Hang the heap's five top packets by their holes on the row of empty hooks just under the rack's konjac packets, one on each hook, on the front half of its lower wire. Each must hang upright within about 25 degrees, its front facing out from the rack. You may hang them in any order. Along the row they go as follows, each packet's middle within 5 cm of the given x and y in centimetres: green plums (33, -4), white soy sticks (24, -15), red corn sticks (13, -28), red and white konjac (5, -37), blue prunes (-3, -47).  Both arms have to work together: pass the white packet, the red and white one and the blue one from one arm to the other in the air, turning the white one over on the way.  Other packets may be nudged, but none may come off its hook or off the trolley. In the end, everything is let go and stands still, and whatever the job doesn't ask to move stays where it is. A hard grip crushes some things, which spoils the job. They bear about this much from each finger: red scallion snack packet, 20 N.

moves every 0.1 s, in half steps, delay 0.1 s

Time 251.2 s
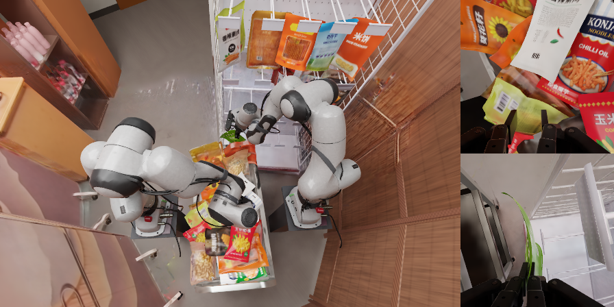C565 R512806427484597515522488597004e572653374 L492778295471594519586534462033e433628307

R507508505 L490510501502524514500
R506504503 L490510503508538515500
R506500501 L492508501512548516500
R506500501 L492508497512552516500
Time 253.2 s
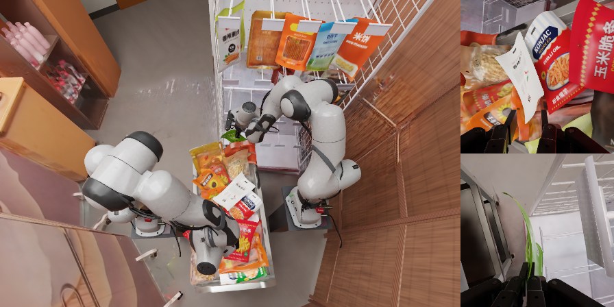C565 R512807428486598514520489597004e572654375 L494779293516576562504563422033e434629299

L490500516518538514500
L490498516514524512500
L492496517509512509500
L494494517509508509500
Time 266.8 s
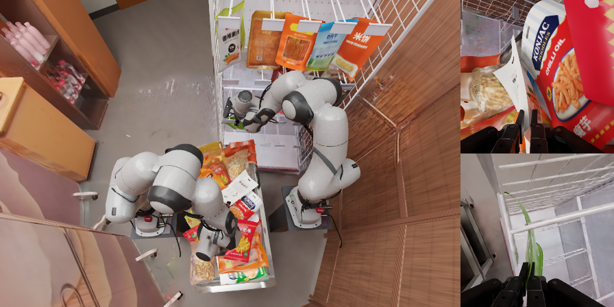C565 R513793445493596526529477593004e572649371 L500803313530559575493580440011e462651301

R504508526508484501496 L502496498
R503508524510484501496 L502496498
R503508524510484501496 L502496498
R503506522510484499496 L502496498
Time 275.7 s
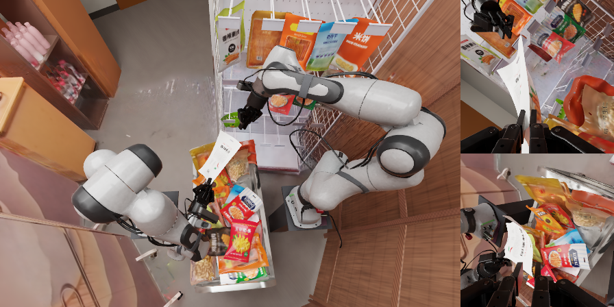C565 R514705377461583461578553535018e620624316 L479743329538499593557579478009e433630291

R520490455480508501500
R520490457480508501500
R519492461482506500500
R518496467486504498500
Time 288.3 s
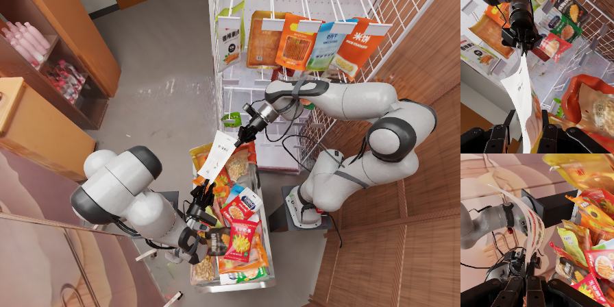C565 R508726366430549447555583505003e617624325 L477744324539501592556579476035e431630289

R504486570473538494496 L468476412494488513500
R500486559477530495496 L473470421494486515500
R498488559475532493496 L478456428489484522500
R496490561473536492496 L479446438482482529500
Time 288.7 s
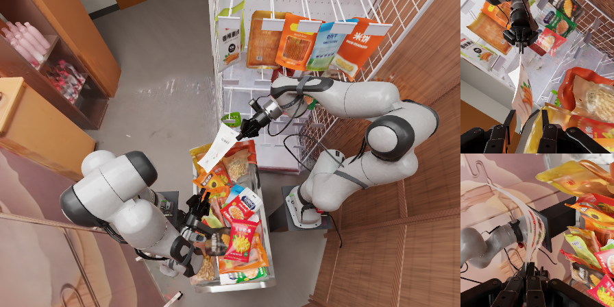C565 R510724374424546454557581487003e617624325 L473743314536506593551582475035e427628287

R497494567470540488496 L476440443477482536500
R499496569468542488496 L477432447473484538500
R499496569468544488496 L471432451473496536500
R501498568470544486496 L463436455473506536500
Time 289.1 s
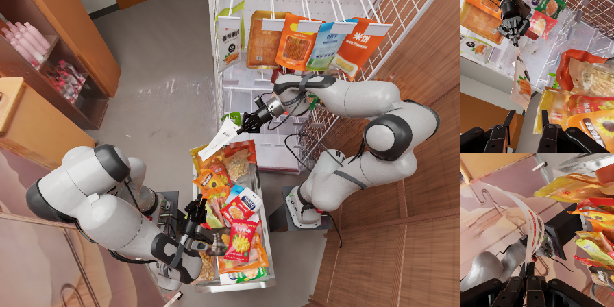C565 R510724383419545463557574465003e616624325 L471737306526521594538588471035e409624290

R501502564470544486496 L455454466479524525500
R501502563472546486496 L447470479486538514500
R500504559472546484496 L455484496493532505500
R499506555472544484496 L469490508496520501500
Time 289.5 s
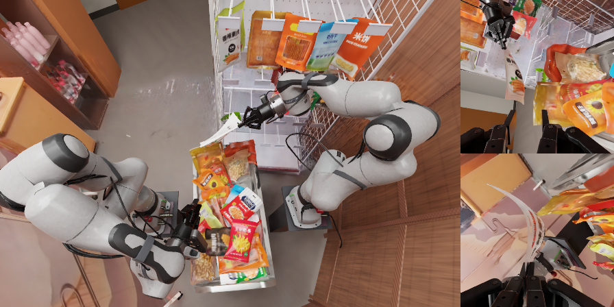C565 R512725394415547477550561439003e616623325 L465731299534534588521588458035e383624297

R499508549473544483496 L482494513498508500500
R501512548473544481496 L489500508
R500516546475546481496 L490506503
R502520544475546479496 L490506499497496505500
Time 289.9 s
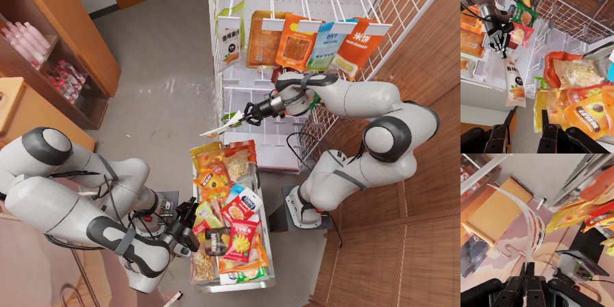C565 R513727401416553488542549423003e615623324 L464729301538533586520588457035e373626301

R504526542475544477496 L490504499
R505532540477544477496 L494502499
R505538540476544475496 Le509498505
R504542542478544473496 Le509496505
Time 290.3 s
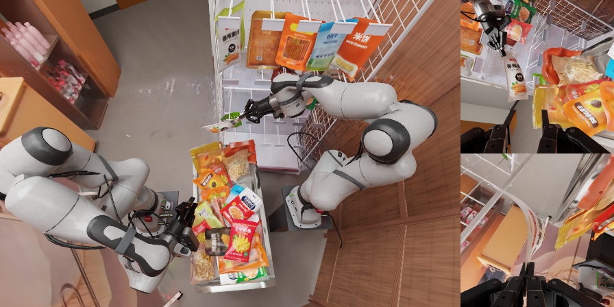C565 R514730409422562502525534409003e612623323 L463730301536535586519588456035e373626301

R504548542478542471496
R504550544480540469496
R506558546481538464496 L502496498
R507562548483538462496 L502496498
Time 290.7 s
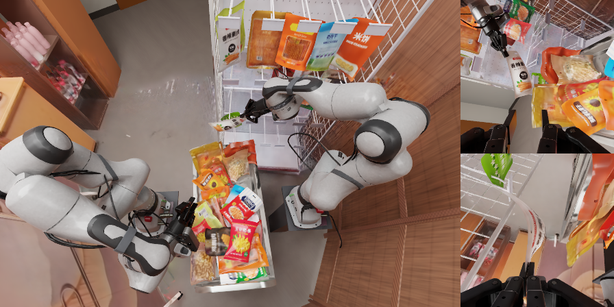C565 R516737414433574510508521403003e606622325 L463731301536536586519588455035e373625302

R506570546484538460496 L502496500
R506578544486536458496 L502496500
R506588542486534456496 L502496500
R506594542488532455496 L502496500
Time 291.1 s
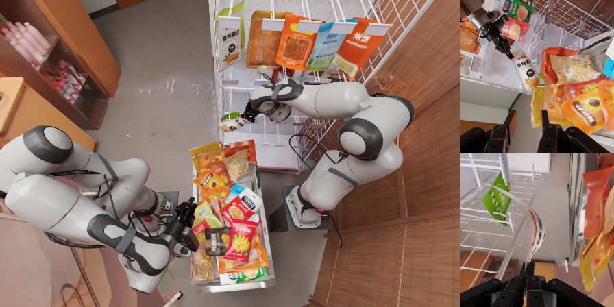C565 R518746419451586514494513401003e595622329 L463731301536536586519587455035e373625302

R507602539489528453496
R507606537491526453496
R504584530493518465496
R502584526495516466496
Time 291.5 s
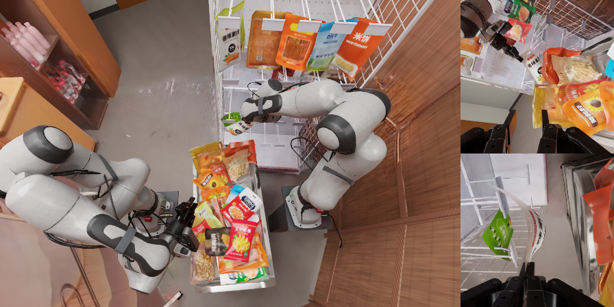C565 R520757422471595514484510402003e584625334 L463730301536536586519588456035e373625302

R501588522497512464496
R500580518497510466496
R502588514495508464496 Le516494502
R504596514495506460496e400556536 Le515496504
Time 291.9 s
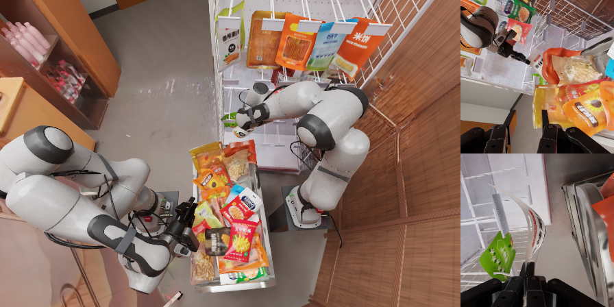C565 R521770424489598514478512403003e571630339 L463730301536535586518588456035e374625302

R508592513495504460496e401560532
R508598513495502460496
R507602509495500460496
R505598509497500460496
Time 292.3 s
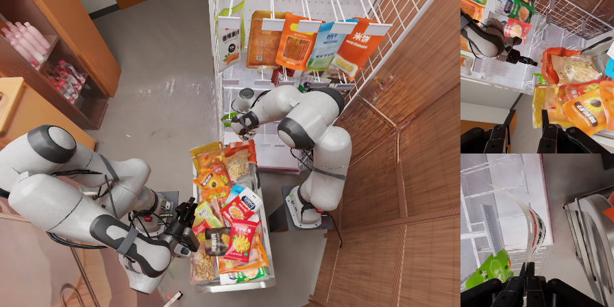C565 R523783425507599512478513403003e559637343 L463730300536535586519588456035e376625302

R505576509498498468496
R506566515498498472496
R506554517497496476496
R510546517497496478496
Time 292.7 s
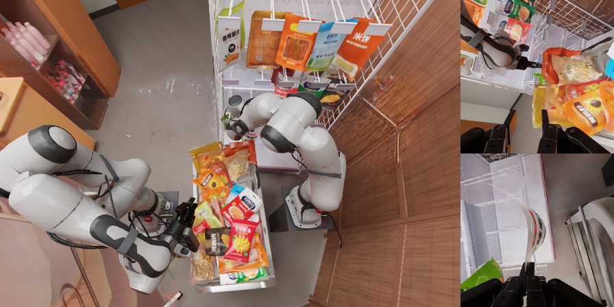C565 R523794426519597511480515403003e548646345 L463730300536535586519588456035e376625302

R510540515497496480496
R508534511497496480496
R507528507498496482496
R505524505498496484496
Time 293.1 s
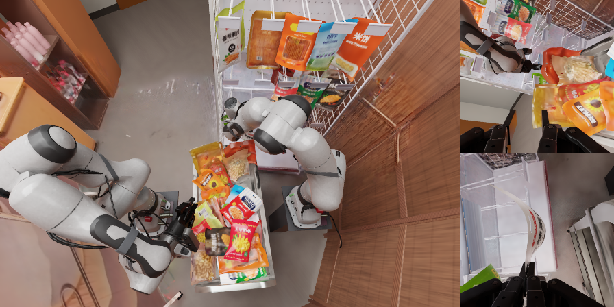C565 R523799427525596511482516403003e544651346 L463730300536535586519588456035e376625302

R507522505498496486496
R509522505498498486496
R509520505498498486496 Le509498507
R508514503496498488496 Le509498507
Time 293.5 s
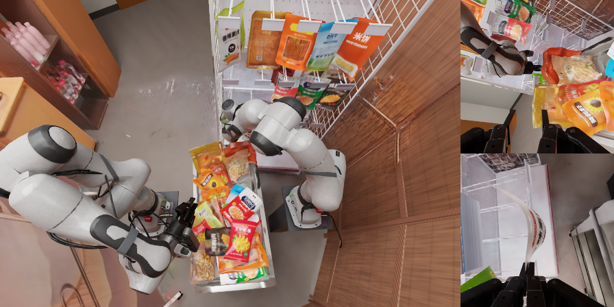C565 R523802428528595512483517403003e541654347 L463730300536535586519588456035e376625303

R506510501497498490496
R506504499497498490496
R508502497497498492496
R508502497497498492496
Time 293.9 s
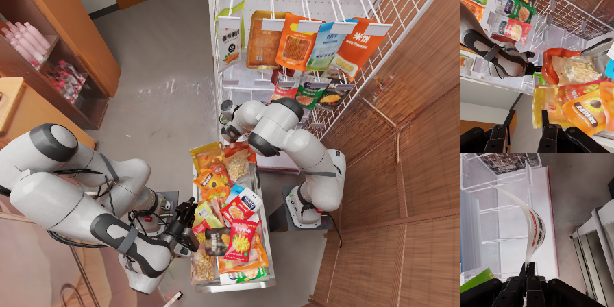C565 R523803429530595512484517403003e540656347 L463730300536535586519588456035e376624303

R508502497497498492496
R506502497499498494496
hold
hold
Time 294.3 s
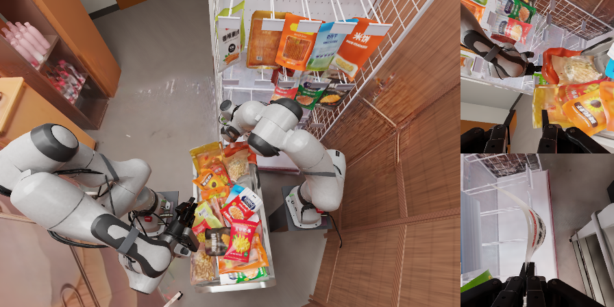C565 R524803429532594511485517403003e539657347 L463730300536535586519588456035e377624303

hold
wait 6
R495498511504498501497
R493496523510496503497
R489498536514496502497
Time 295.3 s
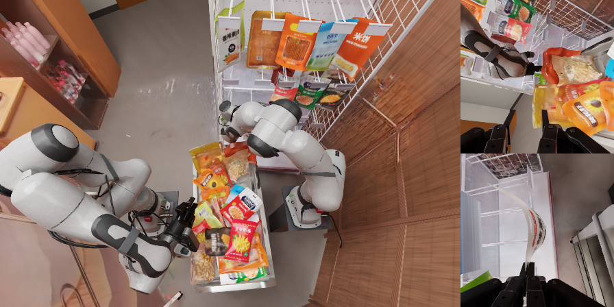C565 R524803429533594512486517403003e539657346 L463730300536535586519588456035e377624303

R488500544519494503497
R486506548519494503497
R488510548517494504497
R490510548514494502497
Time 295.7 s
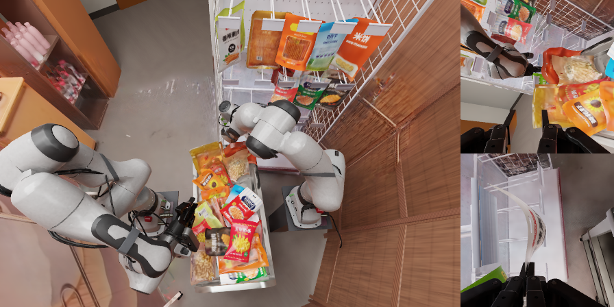C565 R523802435532593519487525404003e537659346 L463730300536535586519588456035e377624303

R492510545510496503497
R494506543508496503497
R493506539506496503497
R495502535505496503497
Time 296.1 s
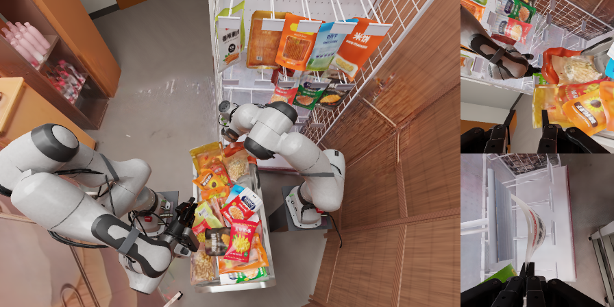C565 R523802439532592523488528405003e536661346 L463730300536535586519588456035e377624303

R497500535505496503497
R498494529503494504497
R497488523502494502497
R496484517502494502497e499496496
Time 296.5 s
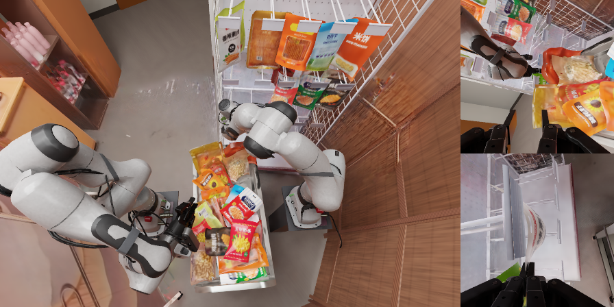C565 R523802442532592524488529405003e536662347 L463730300536535586519588456035e377624303

R495480511502492502497
R497476506500492502497
R496474501500492502497
R498472498498492502497
